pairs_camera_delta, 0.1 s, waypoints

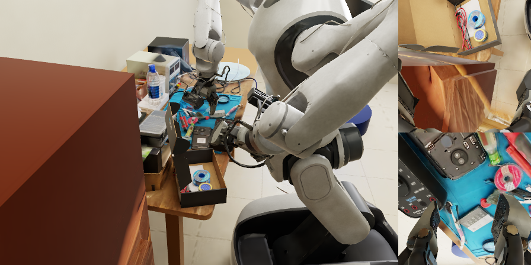R 24 -86 1434, -3 86 51, -79 -34 52, 65. L 90 35 913, -32 16 93, 87 45 22, 120. Camera 786, 0 -84 -54

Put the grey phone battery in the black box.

R: position x=+8 y=-5 z=+13 rotation rx=+0.0 ry=+5.1 rz=+2.6 | L: position x=+0 y=+0 z=+0 rotation rx=+0.0 ry=+0.1 rz=+0.0 grip=+1
